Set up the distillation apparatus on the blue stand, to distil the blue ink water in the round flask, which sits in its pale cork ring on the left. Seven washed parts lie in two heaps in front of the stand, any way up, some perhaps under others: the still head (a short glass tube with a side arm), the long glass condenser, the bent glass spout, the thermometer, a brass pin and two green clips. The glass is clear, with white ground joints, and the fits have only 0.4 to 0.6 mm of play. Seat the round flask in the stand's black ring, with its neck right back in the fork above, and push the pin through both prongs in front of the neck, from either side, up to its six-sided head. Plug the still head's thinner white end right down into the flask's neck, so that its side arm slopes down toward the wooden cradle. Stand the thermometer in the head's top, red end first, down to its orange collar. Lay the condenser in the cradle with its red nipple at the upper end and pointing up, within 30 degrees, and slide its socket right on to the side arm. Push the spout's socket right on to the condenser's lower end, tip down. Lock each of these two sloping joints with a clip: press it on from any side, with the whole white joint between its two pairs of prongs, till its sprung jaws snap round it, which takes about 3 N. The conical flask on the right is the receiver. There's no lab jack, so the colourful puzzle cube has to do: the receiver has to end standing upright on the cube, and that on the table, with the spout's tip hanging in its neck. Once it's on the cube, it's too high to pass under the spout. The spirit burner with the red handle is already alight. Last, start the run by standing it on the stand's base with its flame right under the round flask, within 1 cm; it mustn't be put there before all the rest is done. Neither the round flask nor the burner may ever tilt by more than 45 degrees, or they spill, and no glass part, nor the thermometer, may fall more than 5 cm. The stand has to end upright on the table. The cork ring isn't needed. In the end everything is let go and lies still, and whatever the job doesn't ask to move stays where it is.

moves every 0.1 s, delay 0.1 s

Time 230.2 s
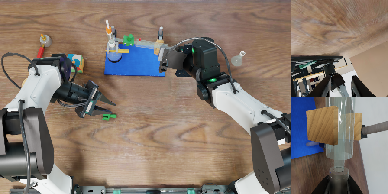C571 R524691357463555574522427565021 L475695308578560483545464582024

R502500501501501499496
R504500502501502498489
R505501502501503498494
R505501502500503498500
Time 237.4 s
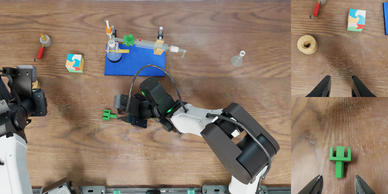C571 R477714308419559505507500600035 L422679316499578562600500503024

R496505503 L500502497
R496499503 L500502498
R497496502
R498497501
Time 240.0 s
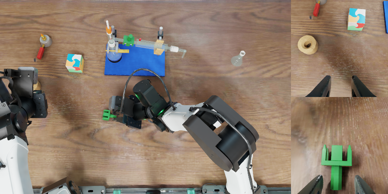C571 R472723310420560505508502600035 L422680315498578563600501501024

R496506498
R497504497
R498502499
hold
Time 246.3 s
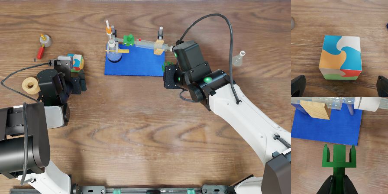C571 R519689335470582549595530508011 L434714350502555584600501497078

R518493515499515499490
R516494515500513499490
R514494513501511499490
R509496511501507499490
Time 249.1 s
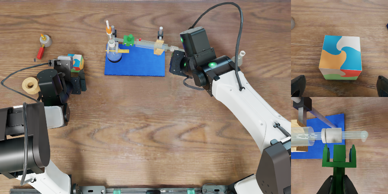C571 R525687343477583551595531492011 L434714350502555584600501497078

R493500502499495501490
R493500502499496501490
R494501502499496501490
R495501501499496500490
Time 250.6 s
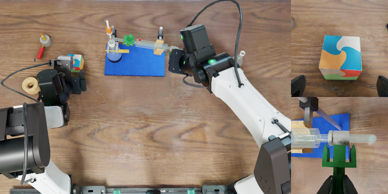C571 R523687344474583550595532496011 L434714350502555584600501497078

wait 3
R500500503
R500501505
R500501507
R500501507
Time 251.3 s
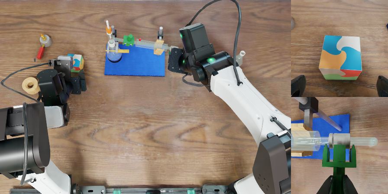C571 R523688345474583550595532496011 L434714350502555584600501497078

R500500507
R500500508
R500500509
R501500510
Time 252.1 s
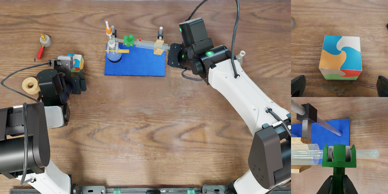C571 R523689349474583549595532496011 L434714350502555584600501497078

R501500504
R501499505
R501500505
R501500505
R500500504
R500500500500500500490
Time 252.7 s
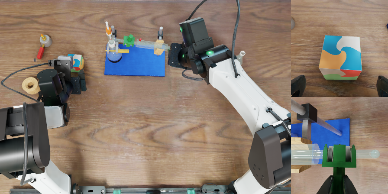C571 R523689349474583548595532496011 L434714350502555584600501497078

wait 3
R500500500500500500505
R501499499
R501499499500500500508
hold
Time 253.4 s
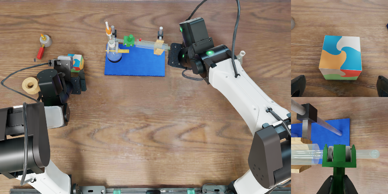C571 R523689349474583548595532496012 L434714350502555584600501497078

R501499499500500500509
hold
R501499499500500500514
hold
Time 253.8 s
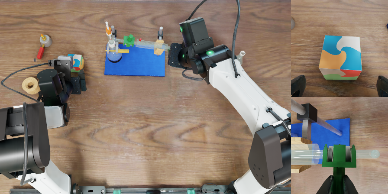C571 R523689349473583548595532496015 L434714350502555584600501497078

R500499498500500500495
R499499498500500500489
R499499498500500500494
R499499498
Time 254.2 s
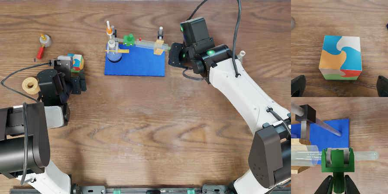C571 R524689349474583549595532496014 L434714350502555584600501497078

R499499498
R499499498
R499499498500500500532
R499499498500500500532
R500497497500500500516
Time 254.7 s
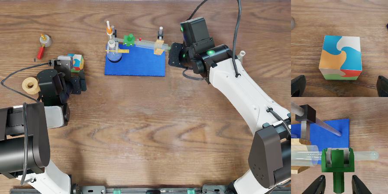C571 R524689349474583549595532496045 L434714350502555584600501497078

R502494496
R502494496
R501493498
R500493499
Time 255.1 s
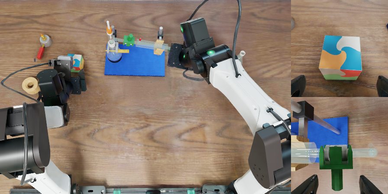C571 R524689349474584548595532495046 L434714350502555584600501497078

R500494499
R500495499
R500495499
R500495499
R500497499
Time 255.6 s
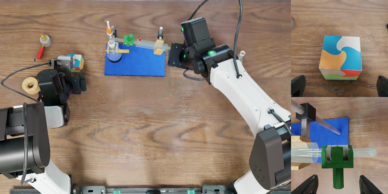C571 R524688349474584548595532496046 L434714350502555584600501497078

hold
hold
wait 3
R501496496
R502491493
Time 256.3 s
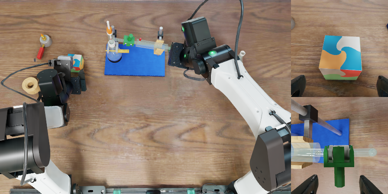C571 R524687348474584548595532496046 L434714350502555584600501497078

R504485492
R505481492
R511487489500499500500
R515494486500498499500
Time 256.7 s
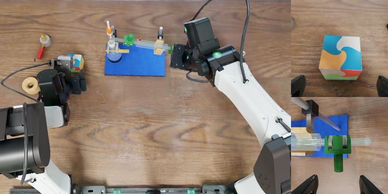C571 R526682344474584548595532495046 L434714350502555584600501497078

R526502491504496498500
R535510496507494497500
R539516502509491496500
R539520502510489496500
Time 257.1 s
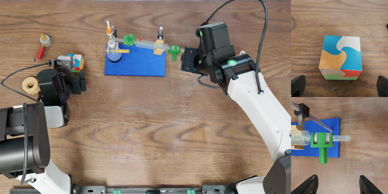C571 R536682343475580554595531499046 L434714350502555584600501497078

R535522501509487496500
R534524500509487496500
R533523501510486496500
R532522500509486496500
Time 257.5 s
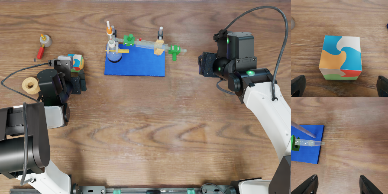C571 R549687345473575561596528508046 L434714350502555584600501497078

R531524499508486496500
R529527500508485496500
R528532499507485497500
R518532497503487498500
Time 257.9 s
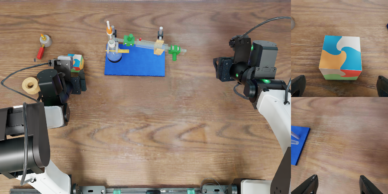C571 R562691347471568568596522519046 L434714350502555584600501497078

R519533496503487499500
R523529499506487499500
R529530499507487499500
R529528501508487498500
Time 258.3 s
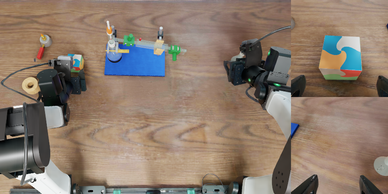C571 R572697348467563571594517528046 L434714350502555584600501497078

R529524504510486497500
R528519506511486497500
R518514505509487498500
R514510509510488498500
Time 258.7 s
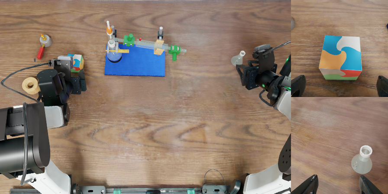C571 R585704349463557573592511537046 L434714350502555584600501497078

R512509511510489499500
R514513509508491499500
R512514506506492500500
R508510506505493500500
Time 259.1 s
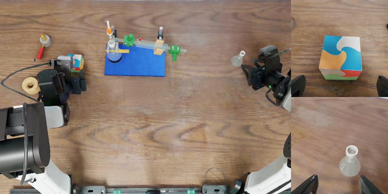C571 R589706351460552575590506544046 L434714350502555584600501497078

R504507509505494500500
R501506510505495500500
R500507511504495500500
R499509510503495501500
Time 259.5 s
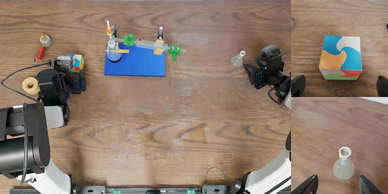C571 R591707354458549576588503547046 L434714350502555584600501497078

R498509511503496501500
R497509509502496501500
R497508506501497501500
R498507504501497501500
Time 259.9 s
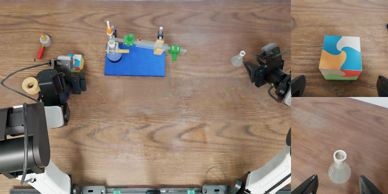C571 R592708356457548577588501548046 L434714350502555584600501497078

R497507503500497501500
R497507503500497501500
R497507503500497501500
R497507501
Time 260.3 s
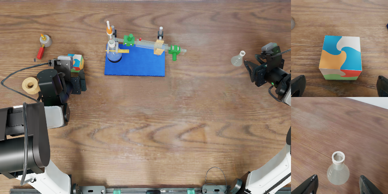C571 R592708356457548577587501549046 L434714350502555584600501497078

R497505501
R498501501
hold
hold
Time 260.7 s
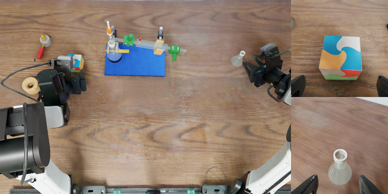C571 R591709356455548576586502550046 L434714350502555584600501497078

hold
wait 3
R501502503 L501501502500502500500
R501504505500502499500 L501502505
R501505506 L501503506500503499500
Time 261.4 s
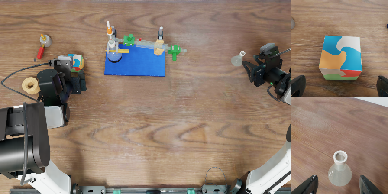C571 R591709357455547576586501551046 L434714350502555584600501497078

R500506506 L501503508500504499500
R500507507498503500500 L503503508500505499500
R501506507499503500500 L502503508501504499500
R501505507499503500500 L502504507500504500500
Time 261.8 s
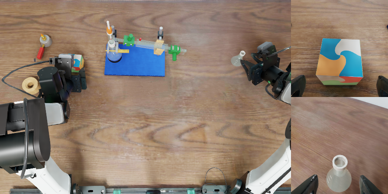C571 R590711360455547576586499552046 L435715352504555583600500495078

R501506506498503501500 L501504507500504500500
R501506506498503501500 L501503507501504500500
R500505506498503501500 L502504507500503499500
R500506506498503500500 L503504507
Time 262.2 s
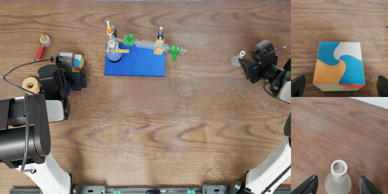C571 R589712361454546576586499552046 L435717354505555583600501493078

R500505507498503500500 L504503508
R501506507498503500500 L504504507
R501506507499504501500 L503505507
R501506506499504501500 L504504507
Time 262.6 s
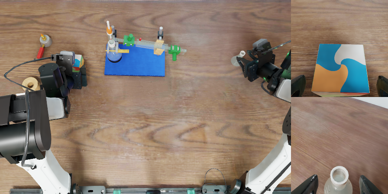C571 R588713363454546576585499552046 L435718356506555583600500493078

R499506505498503502500 L503503508
R498506505497502502500 L502504508500501501500
R497505506498502502500 L501504508
R499504504 L502503505
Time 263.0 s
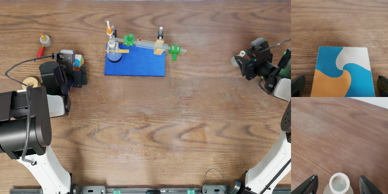C571 R586714365454546576585500552046 L434719358506555583600500493078

R501504501498502501500 L502502503
R503503501498503501500 L502501502
R504502501498503501500 L502501502
R504502500498503501500 L502501502
R504502500498502500500 L502501502
